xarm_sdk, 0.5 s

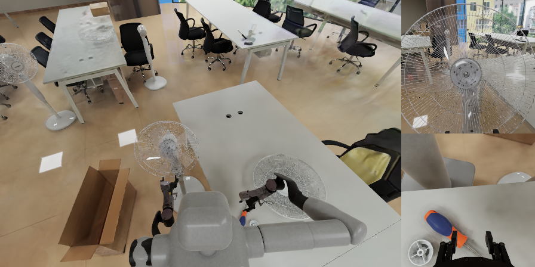R 228 -247 95, -8 55 -83, 98 17 2, 47. L 418 188 156, 98 2 -21, 2 -100 0, 71. Camera -107 5 1189, 65 -3 -76, -9 -100 -3
right.set_servo_cartesian([227.9, -246.9, 95.1, 178.8, -33.9, 100.8])
right.set_gripper_position(561)
left.set_servo_cartesian([418.3, 187.8, 155.8, -179.9, -77.9, 1.2])
left.set_gripper_position(850)

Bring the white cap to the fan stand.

right.set_servo_cartesian([144.1, -313.8, 51.8, 179.7, -28.2, 104.3])
right.set_gripper_position(842)
left.set_servo_cartesian([418.3, 187.7, 156.0, -180.1, -77.9, 1.4])
